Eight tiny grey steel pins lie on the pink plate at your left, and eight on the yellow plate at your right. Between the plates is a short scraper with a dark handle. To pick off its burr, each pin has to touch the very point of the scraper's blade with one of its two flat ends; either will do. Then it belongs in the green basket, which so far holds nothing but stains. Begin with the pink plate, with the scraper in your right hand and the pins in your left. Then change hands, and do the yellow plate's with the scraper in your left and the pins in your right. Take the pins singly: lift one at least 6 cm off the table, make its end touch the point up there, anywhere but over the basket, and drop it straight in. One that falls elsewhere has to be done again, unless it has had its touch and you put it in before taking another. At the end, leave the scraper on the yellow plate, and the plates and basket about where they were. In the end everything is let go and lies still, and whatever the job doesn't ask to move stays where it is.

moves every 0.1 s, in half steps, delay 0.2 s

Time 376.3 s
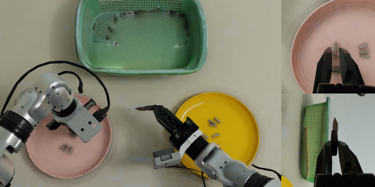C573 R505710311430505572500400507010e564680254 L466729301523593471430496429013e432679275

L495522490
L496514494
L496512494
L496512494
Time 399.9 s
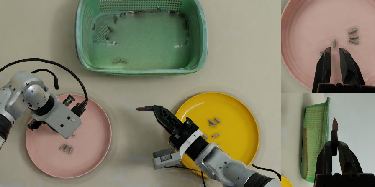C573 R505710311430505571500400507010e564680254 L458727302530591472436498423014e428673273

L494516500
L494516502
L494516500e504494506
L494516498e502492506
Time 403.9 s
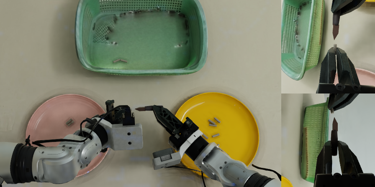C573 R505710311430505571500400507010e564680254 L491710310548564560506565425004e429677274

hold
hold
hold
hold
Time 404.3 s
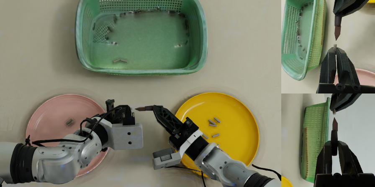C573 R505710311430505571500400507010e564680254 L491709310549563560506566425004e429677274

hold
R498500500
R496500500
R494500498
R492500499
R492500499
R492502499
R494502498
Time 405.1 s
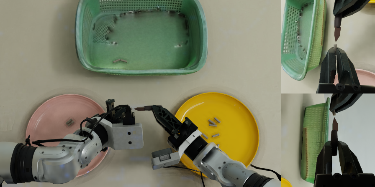C573 R504710311430505572500400507010e564680254 L491709310549563560506566425004e430677274

R494502498
R496502498
R496502498
R498502498
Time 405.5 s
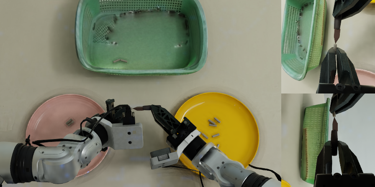C573 R504710311431505572500400507010e564680254 L491709310549563560506566425004e429677274

R498502498
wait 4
R506500500 L494500498
R512500499 L486502497
R512500501 L476498524
R510500503 L468498549
R506500504 L468494577496496498497
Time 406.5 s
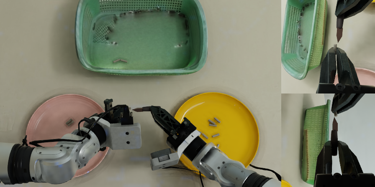C573 R504710310430505571500400508010e564680254 L490708311549563560506567426004e428675273

R506498504 L473492592492494497497
R506498504 L480496602481486489497
R506498504 L482502604473480484497
R504498504 L486508601460470473497
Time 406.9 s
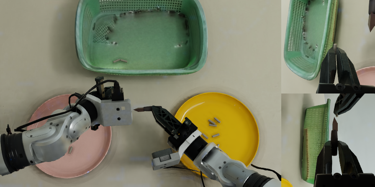C573 R504710310430505571500400508010e564680254 L486707323549564559508564423004e428672273

R504500502 L486508599451462468497
L486508581455464469497
L485506565462470475497
L485502537479480486514
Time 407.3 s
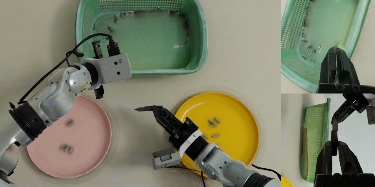C573 R505710311430505571500400507010e564680254 L486710339550570551527543414004e436673280

L489498519489490491511
L491494507498494496507
L496492502
L500492502
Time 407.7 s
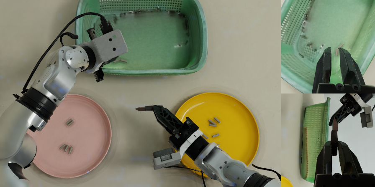C573 R505710311430505571500400507010e564680254 L484711345550573547538530413014e443672283

L500494502
L498496502
hold
hold
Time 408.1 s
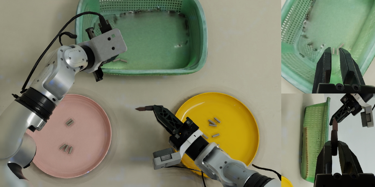C573 R505710311430505571500400507010e564680254 L484711346550572547539529413014e443672283

hold
hold
L490496479498494498500
L481492459496486494500
L466492420493472491500
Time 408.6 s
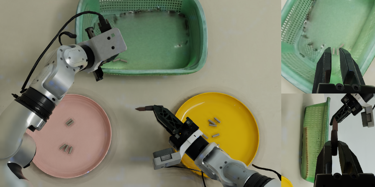C573 R505710311430505571500400507010e564680254 L483710346550572548541529413014e441672282

L469494390489466485500
L460494377489462485500
L464494376491462483500
L460504381493460485500
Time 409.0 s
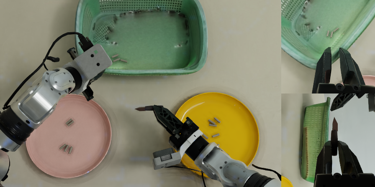C573 R505710311430505571500400507010e564680254 L475710333544572554558523422014e430675274

L457510383493458483500
L455518387493458485500e465546392
L457518393495458482500e470536380
L462520405499460484500
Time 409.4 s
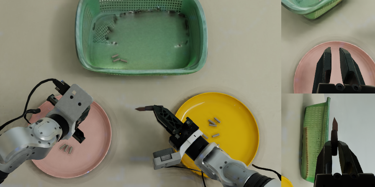C573 R505710311430505571500400507010e564680254 L466713311535573559578512439014e420682258

L461524417499462486500
L469532432501468488500
L470538446501472492500
L479534464504480496500
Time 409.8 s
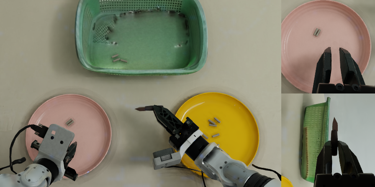C573 R505710311430505571500400507010e564680254 L459720292527574562591501459014e417687237

L486532475502488498500
L495520484
L499516484
L501512486
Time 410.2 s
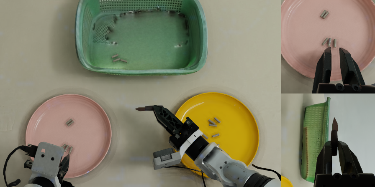C573 R505710311430505571500400507010e564680254 L455724287521571567596499471014e419688224

L501512484494500500500
L503514482494500500500
L503514482494500498500
L503508488e496492498
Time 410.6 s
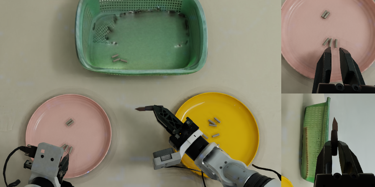C573 R505710311430505571500400507010e564680254 L455725287521571568596500471014e420688223

L502502494e494492502
hold
L502502498
hold
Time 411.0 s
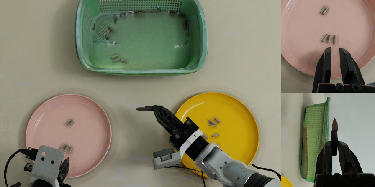C573 R505710311430505571500400507010e564680254 L455726286521572567595499470014e419687223

hold
hold
hold
hold
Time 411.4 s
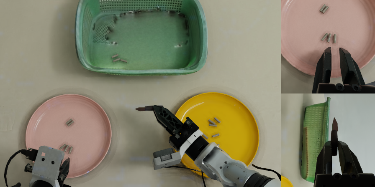C573 R505710311430505571500400507010e564680254 L455726286521572566596499471014e419687223

L505506510
L512510519500502500500
L514514525
L514516519496504500500
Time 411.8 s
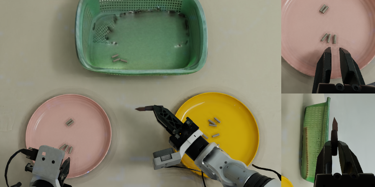C573 R505710311430505571500400507010e564680254 L456726287522572566596498471014e419688224

L511514515
L507516508
L502518502
L498516500e498496502
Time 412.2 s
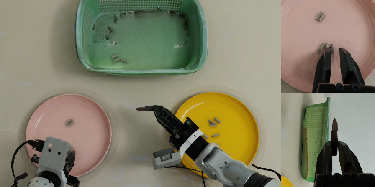C573 R505710311430505571500400507010e564680254 L458728290523572565595498469014e420691228

L498512502e496494500
L498512500
L500508502
L498504500
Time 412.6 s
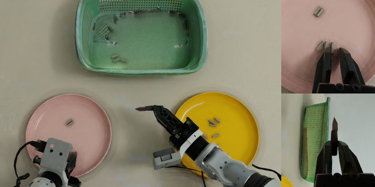C573 R505710311430505571500400507010e564680254 L458731290523573564595497469014e420691229

L496506498500502504486
L496506498498502504486
L496504498
L496504498
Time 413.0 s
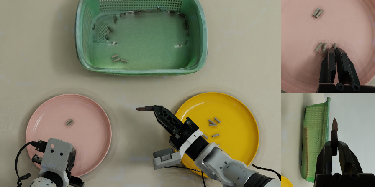C573 R505710311430505571500400507010e564680254 L459732290524572565595497469004e420691229

L496504498
L496504498
L496504498
L496504498
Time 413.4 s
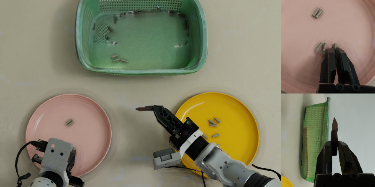C573 R505710311430505571500400507010e564680254 L459732291524572565595497468004e420691229

L498504498
L498502498
L498494500
L498486502
L502476504502502502497
L508466505504506500497
L532452520517524507497
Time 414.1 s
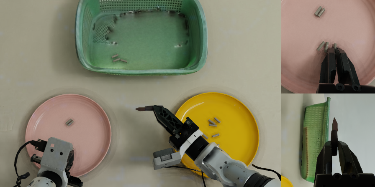C573 R505710311430505571500400507010e564680254 L457731290521574564595500468004e420691230

L547444532527540514497
L561448535532554522497
L561454533534560527497
L563456533534562529497
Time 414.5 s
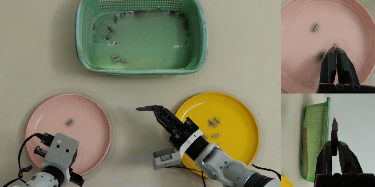C573 R505710311430505571500400507010e564680254 L462725294526570567588510455004e419690236

L563458533535564531497
L565460531532564530497
L563460531533564532497
L562462529532560530497
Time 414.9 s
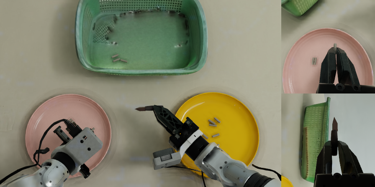C573 R505710311430505571500400507010e564680254 L472717301539563568562537430004e418687249

L561464531532558528497
L564470527528552522497
L564472525524546520497
L555480516515530511497
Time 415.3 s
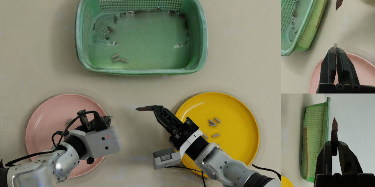C573 R505710311430505571500400507010e564680254 L482711306550559563526559423004e421681261

L543486509508514503497
L526490504506506498497
L517484507506504498497
L509480509508504497497
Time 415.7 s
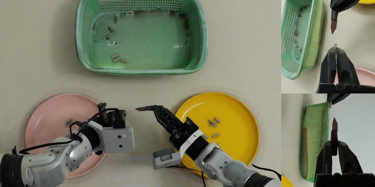C573 R505710311430505571500400507010e564680254 L489710308555560558510564424004e425679268

L513480507508504497497
L512480505508504495497
L512480505508504495497
L510482503506504496497
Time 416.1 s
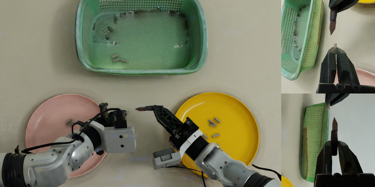C573 R505710311430505571500400507010e564680254 L490711309554560558510564424004e425680268

L508486503
L504492502
L502496500
hold
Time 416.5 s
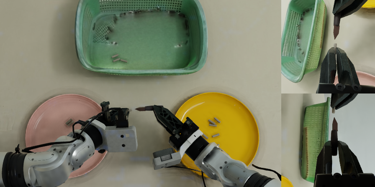C573 R505710311430505571500400507010e564680254 L491709309556558559510566426004e425679269

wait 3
R498498500
R496498498
R494498496
R494498496
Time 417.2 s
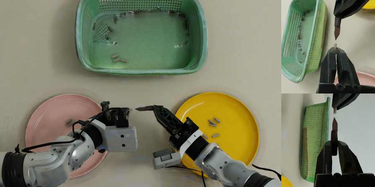C573 R505710311430505571500400507010e564680254 L491708309556558559510567426004e425679269

R494500496
R494500496
R494500498
R492500499
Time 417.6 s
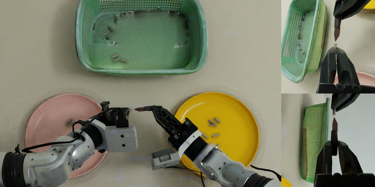C573 R505710310431505572500400507010e564680254 L491708309556558559510567426004e425679269

R494500498
R494500498
R496500498
hold
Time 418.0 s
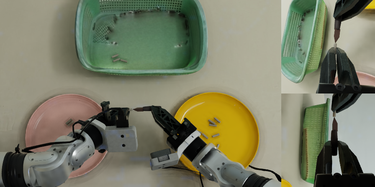C573 R504710310431505572500400507010e564680254 L491708309556558559510567426004e425679269

hold
R496500498
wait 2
R504500502 L492500499
R512502503 L484500497
R512502505 L476496522
R510500505 L472494546
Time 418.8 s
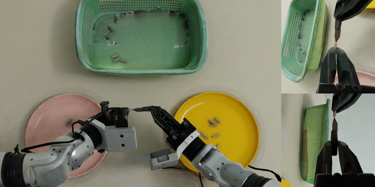C573 R504710310430505571500400508010e564680254 L490708309556558559510567426004e425679268

R506498504 L472492578496496498497
R504498504 L476488598496494496497
R504498504 L480494608483486493497
R504498504 L481500610473478490497
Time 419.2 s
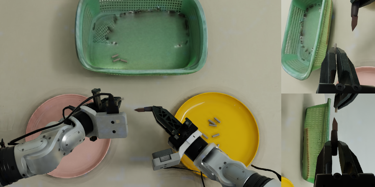C573 R505710310430505571500400508010e564680254 L486707317557559558510565424004e424676268

R504498504 L482508608459468485497
L484516604448462482497
L485518585451464484497
L481518568459468487497
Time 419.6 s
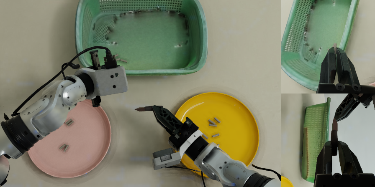C573 R505710311430505571500400507010e564680254 L486708335554565553523550416004e432676276

L479510540477478494514
L485504519490488497511
L489496507498496498507
L496494504
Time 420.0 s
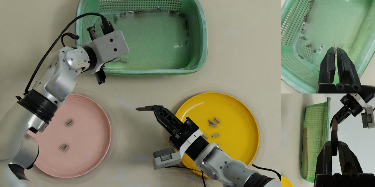C573 R505710311430505571500400507010e564680254 L484711345551572547539529413010e443674283

L500492504
L498492504
L500494502
hold
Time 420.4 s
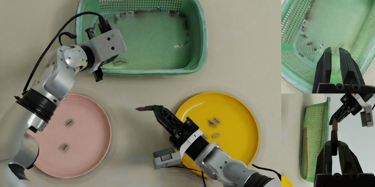C573 R505710311430505571500400507010e564680254 L484711346551572547540528413014e443674283

hold
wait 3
L487496483498510506500
L475494466497520512500
L457494435494538523500
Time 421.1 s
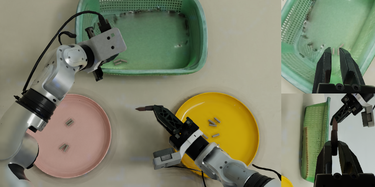C573 R505710311430505571500400507010e564680254 L483710346551572547539529413014e442673282

L451498414490552529500
L445506408491560535510
L449516410489564535510
L453526419489566535506
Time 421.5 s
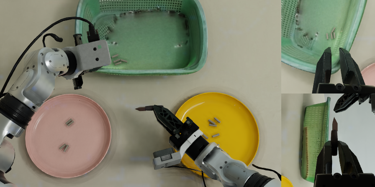C573 R505710311430505571500400507010e564680254 L475707336551580533517529406016e434669279

L452530428489566537500
L455538433489566539500
L451544440489566539500
L456550447489560537500
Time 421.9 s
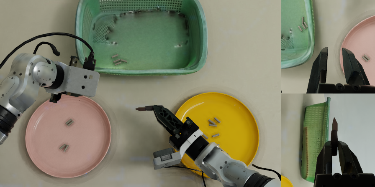C573 R505710311430505571500400507010e564680254 L468710322542590509473522406023e429666275

L456552453491556533500
L462556457490548529500
L465562461490542527500
L472558470492530521500
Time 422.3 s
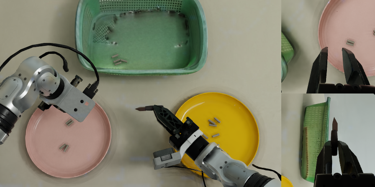C573 R505710311430505571500400507010e564680254 L462717313524597493438509422023e429667276

L478548480493520515500
L483532487497510508500
L489520491496504506500e502498502
L492512495e500494502
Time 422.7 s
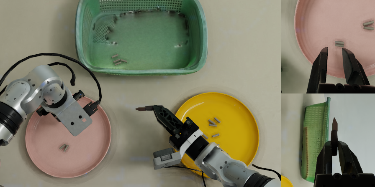C573 R505710311430505571500400507010e564680254 L459725309512598487425500434023e430669276

L492510495
L496508494
L498506496
L498506496
